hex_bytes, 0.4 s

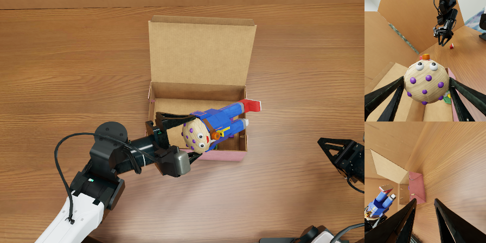R 343 764 225, -52 52 67, 59 79 -16, 32. L 25 673 218, 92 16 35, 18 63 -75, 77. Camera 902, 0 94 35, 100 0 0

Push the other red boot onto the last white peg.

7DEA397116229A6566A467F880D7FE7F98007F796A
